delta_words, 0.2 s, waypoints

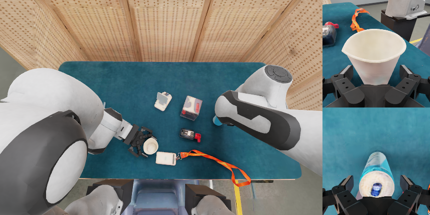R 305 637 220, -1 100 1, -10 1 -100, 85. L -57 739 70, 76 50 -41, -48 -1 -88, 85. Camera 761, -1 93 37, 100 1 0

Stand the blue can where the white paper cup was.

R tipaway 0 close 40 L right 0 close 22
